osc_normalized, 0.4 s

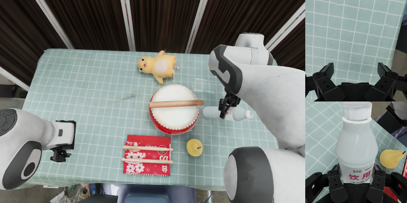R 517 -315 129, -60 -5 -80, -54 76 36, 55. L 314 331 150, 0 0 -100, -98 -19 0, 85. Camera 262 -3 827, 36 3 -93, 11 -99 1

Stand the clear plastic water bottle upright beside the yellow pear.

[-0.285, 0.073, 0.017, -0.278, 0.226, -0.277, 0.65, 0.000, 0.000, 0.000, 0.000, 0.000, 0.000, -1.00]
